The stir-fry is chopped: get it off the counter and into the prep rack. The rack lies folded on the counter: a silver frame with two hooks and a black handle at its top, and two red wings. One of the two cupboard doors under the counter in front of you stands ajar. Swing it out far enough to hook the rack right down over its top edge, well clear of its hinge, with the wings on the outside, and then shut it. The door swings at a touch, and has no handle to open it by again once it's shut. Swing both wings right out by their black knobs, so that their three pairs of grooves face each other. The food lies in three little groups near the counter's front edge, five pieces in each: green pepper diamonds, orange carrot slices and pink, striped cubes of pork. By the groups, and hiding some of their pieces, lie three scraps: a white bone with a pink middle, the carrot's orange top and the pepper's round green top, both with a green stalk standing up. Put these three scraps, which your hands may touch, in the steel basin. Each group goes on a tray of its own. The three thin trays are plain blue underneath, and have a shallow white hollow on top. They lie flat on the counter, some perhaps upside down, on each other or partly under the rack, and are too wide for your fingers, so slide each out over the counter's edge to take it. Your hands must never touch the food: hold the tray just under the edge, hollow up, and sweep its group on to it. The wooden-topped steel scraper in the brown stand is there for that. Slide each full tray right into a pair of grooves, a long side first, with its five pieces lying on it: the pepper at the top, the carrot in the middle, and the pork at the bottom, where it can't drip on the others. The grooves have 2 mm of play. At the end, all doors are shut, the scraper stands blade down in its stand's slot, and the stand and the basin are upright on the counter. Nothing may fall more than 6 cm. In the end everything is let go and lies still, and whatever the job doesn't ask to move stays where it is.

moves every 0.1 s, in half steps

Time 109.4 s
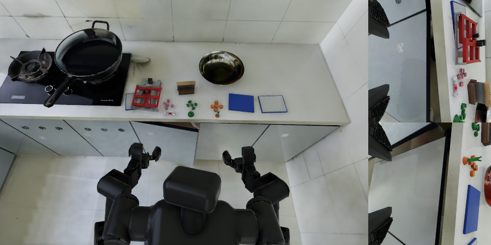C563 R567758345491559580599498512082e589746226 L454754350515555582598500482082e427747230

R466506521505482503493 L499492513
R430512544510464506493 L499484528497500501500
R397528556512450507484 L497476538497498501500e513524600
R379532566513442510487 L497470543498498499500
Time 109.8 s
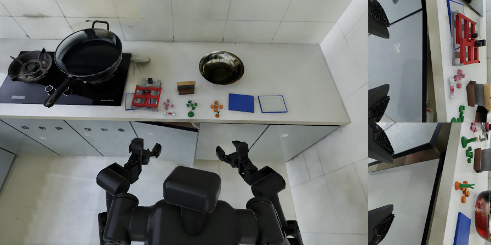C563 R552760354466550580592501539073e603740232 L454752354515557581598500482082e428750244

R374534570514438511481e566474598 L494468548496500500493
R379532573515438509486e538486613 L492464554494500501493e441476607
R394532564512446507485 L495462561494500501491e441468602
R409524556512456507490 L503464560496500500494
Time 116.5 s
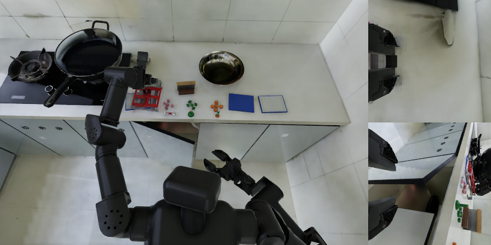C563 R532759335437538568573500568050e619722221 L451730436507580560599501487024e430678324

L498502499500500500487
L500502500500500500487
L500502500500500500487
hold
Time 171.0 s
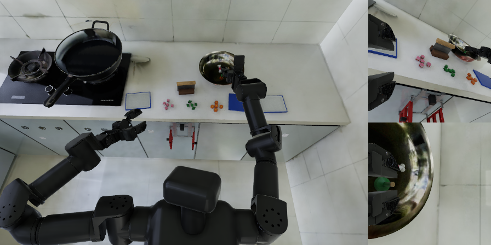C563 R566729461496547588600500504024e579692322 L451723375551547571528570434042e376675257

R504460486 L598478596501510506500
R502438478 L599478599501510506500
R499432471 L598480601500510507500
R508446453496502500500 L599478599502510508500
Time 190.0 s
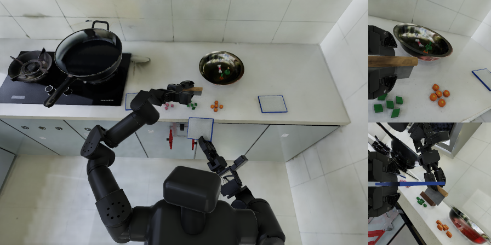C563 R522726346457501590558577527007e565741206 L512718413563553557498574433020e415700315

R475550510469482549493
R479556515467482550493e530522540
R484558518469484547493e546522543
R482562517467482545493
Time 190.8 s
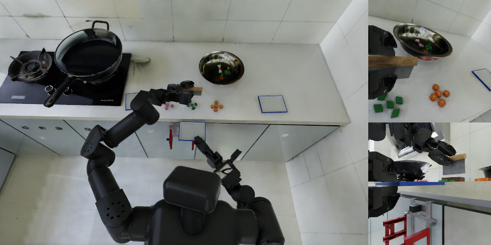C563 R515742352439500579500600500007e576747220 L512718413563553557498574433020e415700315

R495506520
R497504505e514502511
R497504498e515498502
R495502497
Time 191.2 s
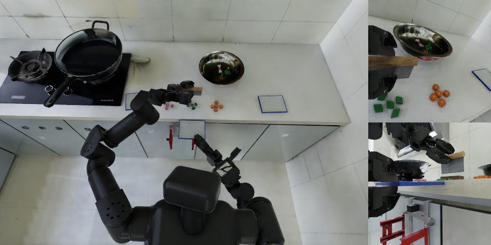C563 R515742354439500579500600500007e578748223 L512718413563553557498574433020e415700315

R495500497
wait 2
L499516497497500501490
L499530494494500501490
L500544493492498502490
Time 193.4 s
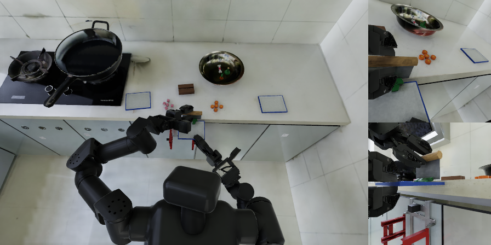C563 R514742354438500579500600500007e578748223 L511725380562556555498572430020e402704303

L500510474
L499512476
L499510476
L499486490
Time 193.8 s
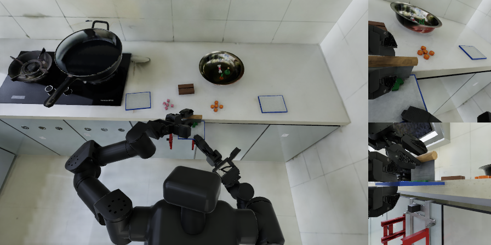C563 R514742354438500579500600500007e578748223 L511726375562556555498571430020e401705302

L501462503
L502444513e513490517
L502444513e513490517
L501466510
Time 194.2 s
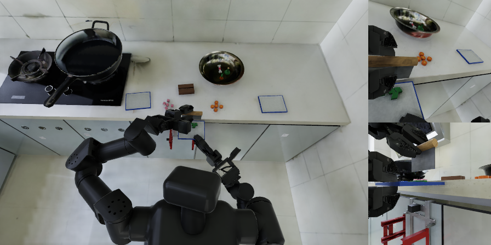C563 R514742354438500579500600500007e578748223 L511718377562556555498571430020e402703304

L501484506
hold
hold
R498502487 L480498513
R498506473 L458494526500498500490
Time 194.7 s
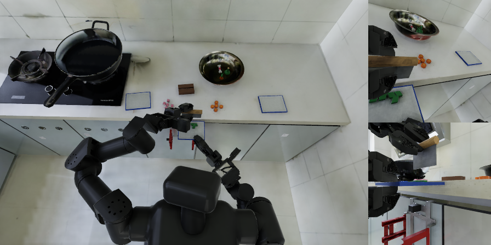C563 R514742352438500579500600500007e579747222 L509716378562556555498571430020e401702303

R490526459500498500493e538478469 L426492548500494500490
R485542453e546476472 L411494556500494500490
R476562440498496499493 L389492570500492500490
R471572433497494501493 L379490573500492500490
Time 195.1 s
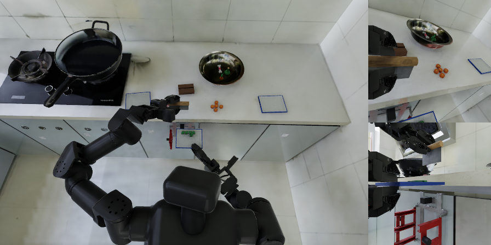C563 R511748344437499578501600502007e584743216 L494714388561555557500572430020e394699297

R470582434494494501493 L374494577500490500490
R470584439497494501493e513484480 L375498576499490502490
R470584453e512494496 L375508576497492501490
R472586466496496500493 L374510577500492500490
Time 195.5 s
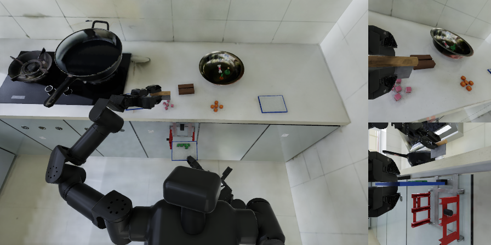C563 R505764332434499575500600501007e586740212 L470714403558556559503571430020e390696293

R475568484 L374516577500492500490
R484550499 L376522574500492500490
R492524505 L389522570500492500490
R499510502e515502514 L400520563500494500490
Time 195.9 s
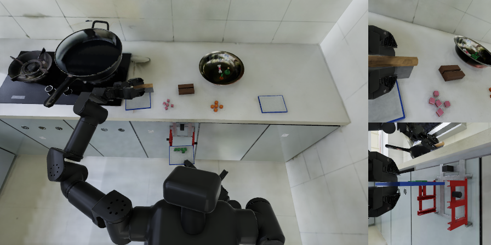C563 R501774330433501574500600499007e584742214 L443718419555556562507571430020e392696296

Re520500513 L424514550e528508531
L441514539500496500490e525506527
L473504521
R502500504 L490500508
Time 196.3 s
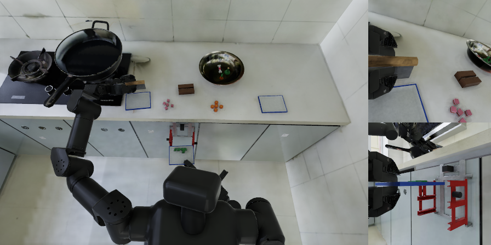C563 R501774330433501574500600499007e586742215 L433720425553556564508571430020e396697300

R502500504 L502496501
hold
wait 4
R499500506
R497500512
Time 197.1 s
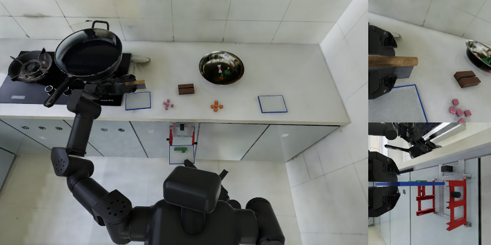C563 R501774331433501574500600499007e586742216 L434720425553556563508571430020e396697300

R498500515
R498500515
R500502512e513504517
R504500509e516502517
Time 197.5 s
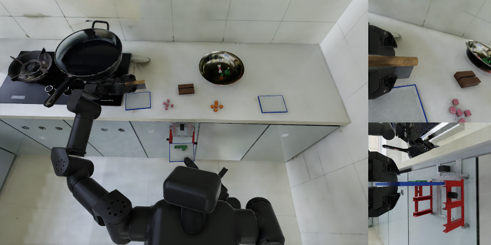C563 R502774334433500575500600499007e587743218 L434720425553556563508571430020e396697300

R504502505
R505500503
R503502507
R502502513
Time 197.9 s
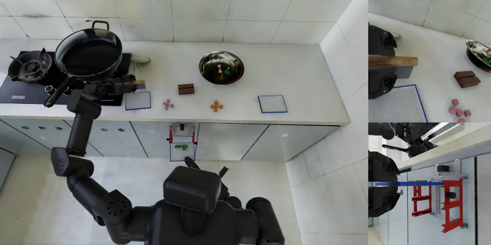C563 R502774335433500574500600499007e588744220 L434720425553556563508571430020e396697300

R498500522500502500493
R495500527500506500493
R492500540500510500493
R488500549500510500493
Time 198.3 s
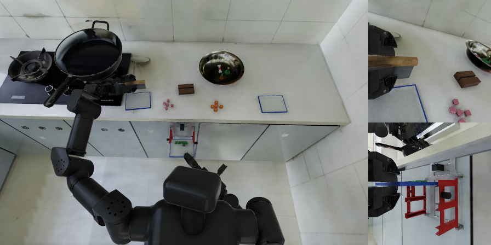C563 R501774342437501577500600499007e584746223 L434720425553556563508571430020e396697300

R491498556e490518543
R497500557e505516553
R502500553
R501500548
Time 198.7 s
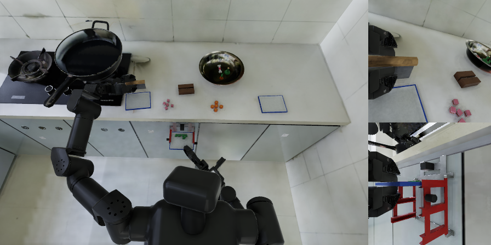C563 R501774352438500578500600499007e583749231 L434720425553556563508571430020e396697300

R499500535
R501498529
R501500522e512502526
R501500517e516500524
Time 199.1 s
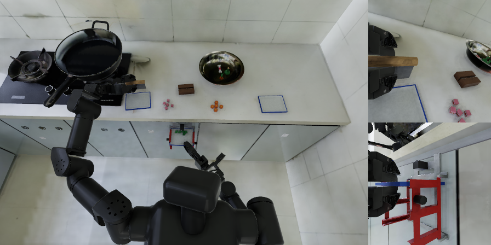C563 R501774357438500579499600499007e583750236 L434720425553556563508571430020e396697300

R499500506
hold
hold
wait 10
R501500503500500500514 L501520498
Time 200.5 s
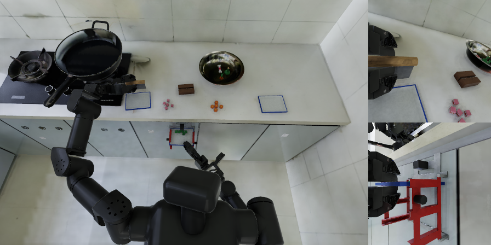C563 R501774358438500578500600499007e585750238 L434720425553556563508571430020e396697300

R501500503500500500514 L501538498
R501500503500500500512 L501540491
R501504498498500499506 L500530486
R504504490 L502514471
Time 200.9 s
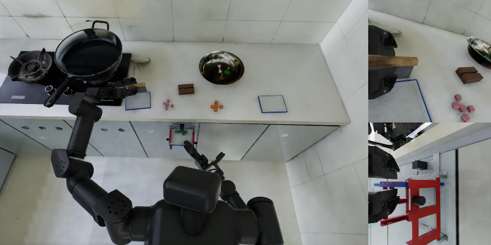C563 R501774358438501578500600499020e585750238 L434725423553556564508572431020e394699298

R506502483 L503508457
R515502460e529486473 L506504449
R523502444e535480458 L505506447
R509498444 L505508447
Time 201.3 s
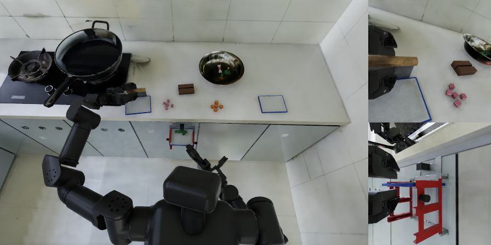C563 R504774351438501578500600499020e589748233 L435724414553555564508572431020e388698289

R497490456 L506508449
R469466481500496500500 L506508452
R444452496500492500500 L504506451
R417424509503488502508 L503506453
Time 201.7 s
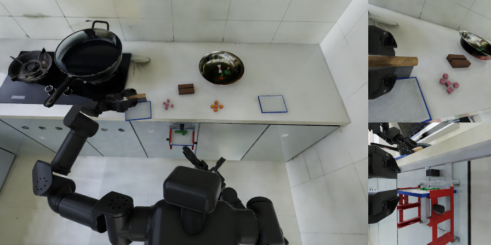C563 R499769348436502577501600498020e589747231 L436725406553555564508572431020e383695281

R403414513502488501508 L504506455
R395410522503486502509 L505486477
R392414527502486504505 L506464499
R394426542502486501505 L532458517
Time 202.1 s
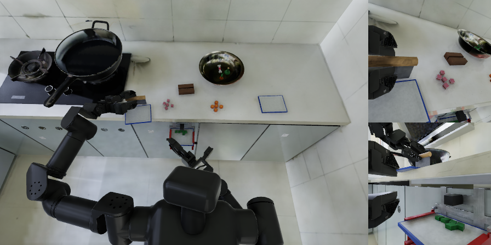C563 R477752354429501571501600499030e578752243 L437721402553556564508571430020e382692279

R393438551502486501500e450510608 L561466524501504498490
R398448562502488501500e456500621 L604484527500510500490
R399456564503488499500 L623494534500512500490
R415466551501490498500 L642500534500514500490e566548583
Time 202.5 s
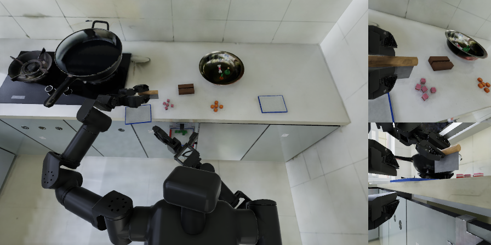C563 R457741366424500565500600500032e568752263 L457718408556557560503571430020e389698290

R434476542501492498500 L638500536500514500490e574544581
R466492521e502484558 L619496532501512498490
R488498504e526486542 L598496528501508498490
R498508496 L553502517
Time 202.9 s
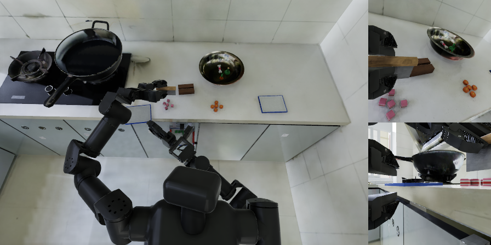C563 R452739371423500563500600500032e566750273 L477717413561556557499572430020e400703303

R493500493 L521502504
R498500496
hold
R498502496
R498502496
R498502496
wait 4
R488500509
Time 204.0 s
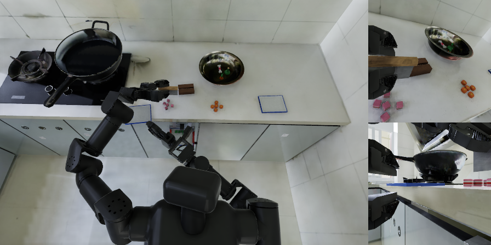C563 R451739370422500563500600500032e566749274 L479718414561556556499572430020e402703304

R476500516
R479498515e498486537
R483500513500498500495e508482540
R484502514501498498495
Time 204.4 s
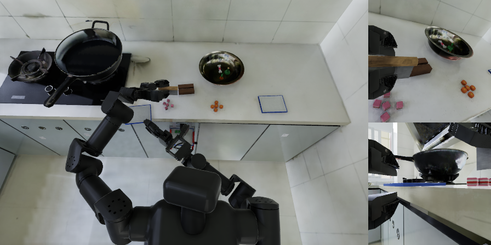C563 R447739373422500562500600500030e565747280 L479718414561556556499572430020e402703304

R484500511
R490498508
R493498507498500499495e512484531
R492500509e513482536
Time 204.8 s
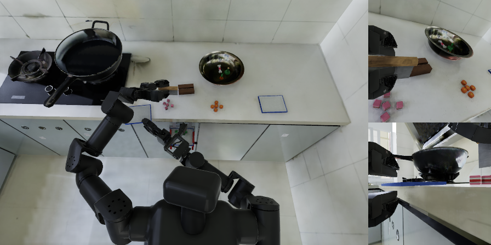C563 R445739375422501562500600499026e564746283 L479718414561556556499572430020e402703304

R490498508
R487500506
R491500506
R495498504502500501476e506488518
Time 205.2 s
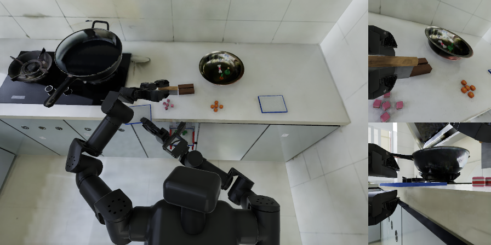C563 R443739376422501562500600499024e564744286 L479718414561556556499572430020e402703304

R501500503500500500476e508490517
R501502503501500498483
R499498502501500498493
R500498500501500498493
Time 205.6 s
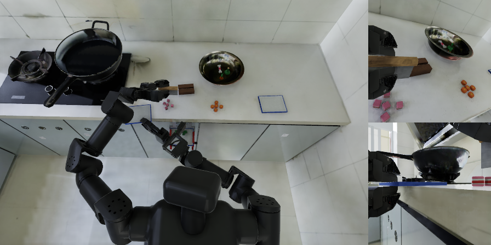C563 R443739376422501562500600500007e565743288 L479718414561556556499572430020e402703304

R500498500500500500493
hold
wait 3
R502492482
R503486464
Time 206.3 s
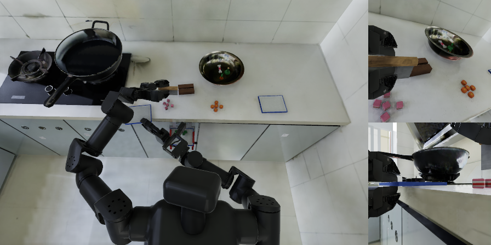C563 R444738374422501563500600500007e567744286 L479718414561556556499572430020e402703304

R514482431502504501493
R526480408502506501493
R559488400499508502493e566522435
R589494409499508502493e586514429
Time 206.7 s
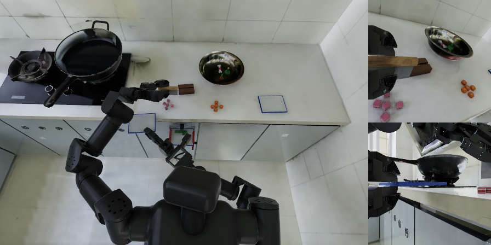C563 R453736358426500567501600501007e576747276 L479718414561556556499572430020e402703304

R617508433500510500493
R625516446499510502493
R616522480499510502493
R594526500499508502493
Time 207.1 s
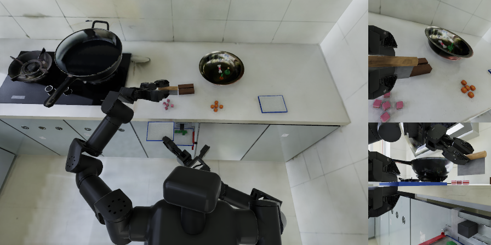C563 R476740350430500571500600500007e594746263 L479718414561556556499572430020e402703304

R557516521e532490480
R528512531e507498497
R509502524
R504500512
